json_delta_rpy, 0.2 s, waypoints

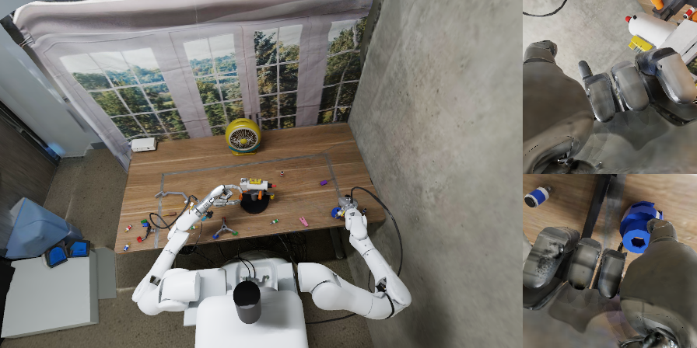R 427 -486 46, -1 -3 -100, -89 46 0, 35, tips -39 -143 239, -37 -190 240, -11 -149 138, 8 -150 135, 27 -154 126. L 427 33 289, -27 -96 -8, 96 -27 7, 34, tips -54 145 233, -53 188 233, -27 152 133, -6 155 129, 17 164 122. Camera -182 -35 1406, 55 -3 -84, -7 -100 -1

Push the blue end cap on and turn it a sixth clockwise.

{"right": {"position": {"x": -0.8, "y": 0.4, "z": 4.6}, "rotation": {"roll": 0.4, "pitch": 0.0, "yaw": 0.3}, "grip": 0.00, "index": {"index_x": 0.0, "index_y": 0.1, "index_z": 0.0}, "ring": {"ring_x": 0.0, "ring_y": 0.1, "ring_z": 0.1}}, "left": {"position": {"x": 0.3, "y": 0.2, "z": 0.2}, "rotation": {"roll": 0.0, "pitch": -0.2, "yaw": -0.1}, "grip": 0.39, "thumb": {"thumb_x": 0.4, "thumb_y": 0.9, "thumb_z": -0.2}, "index": {"index_x": 0.4, "index_y": -0.9, "index_z": -0.2}}}
